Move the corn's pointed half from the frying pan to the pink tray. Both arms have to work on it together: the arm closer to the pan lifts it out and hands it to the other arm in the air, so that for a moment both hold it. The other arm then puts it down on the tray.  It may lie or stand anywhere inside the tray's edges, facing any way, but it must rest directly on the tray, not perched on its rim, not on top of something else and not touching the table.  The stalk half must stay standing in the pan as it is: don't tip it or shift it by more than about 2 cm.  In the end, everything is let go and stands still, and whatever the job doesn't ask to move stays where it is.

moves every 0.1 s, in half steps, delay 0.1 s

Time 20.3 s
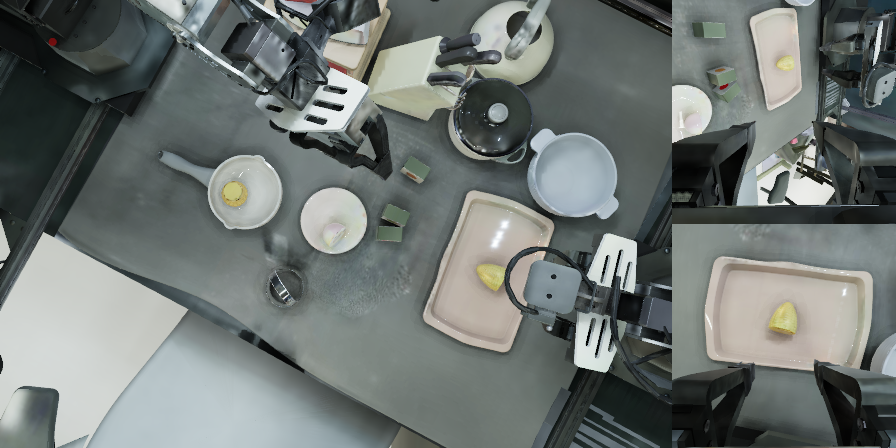C587 R570657235476597506474500404050 L510624270563567461442574534047

hold
hold
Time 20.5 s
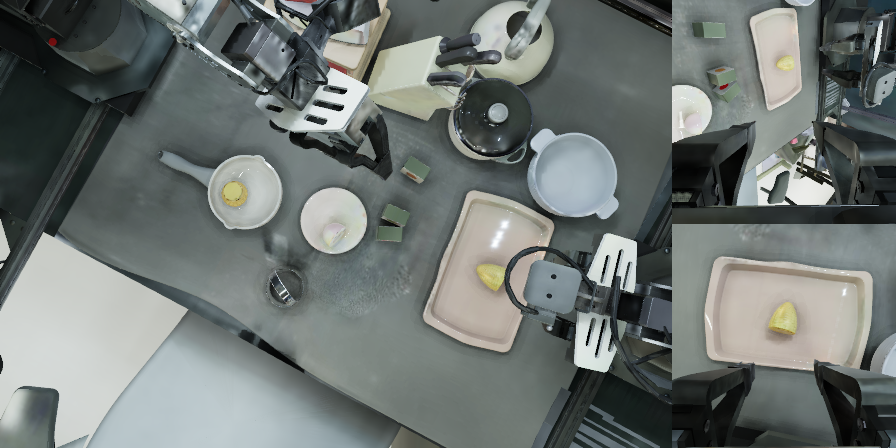C587 R570657235476597506474500404050 L510624270563567461442574534047

hold
hold
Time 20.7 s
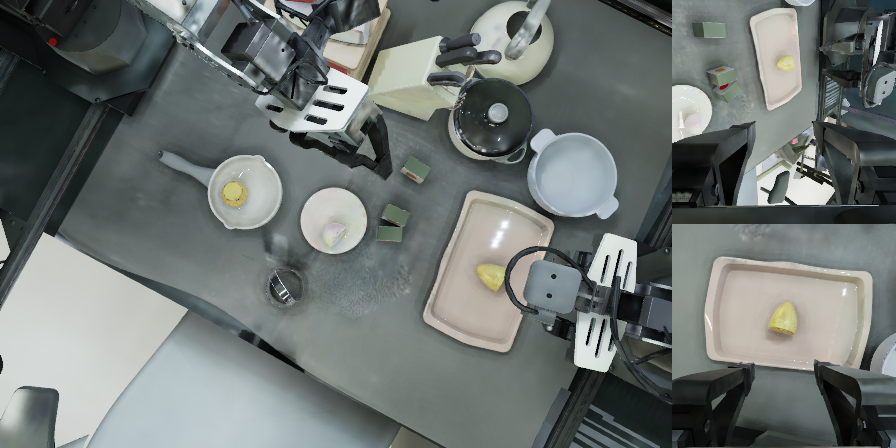C587 R570657235476597506474500404050 L510624270563567461442574534047

hold
hold
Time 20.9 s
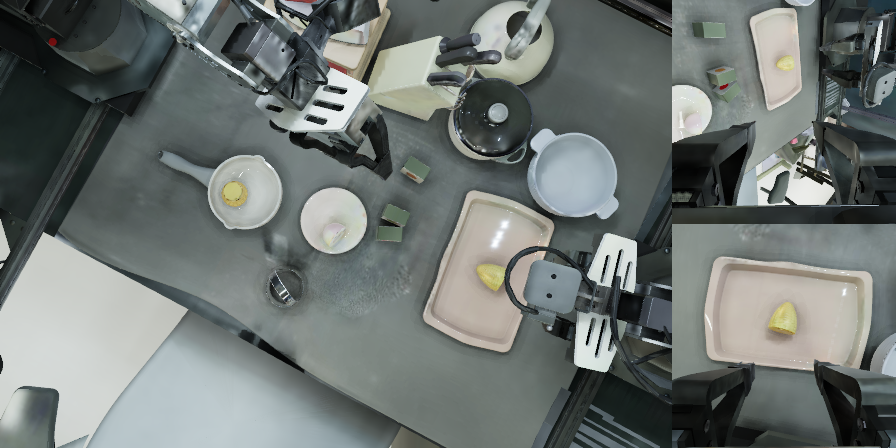C587 R570657235476597506474500404050 L510624270563567461442574534047

done
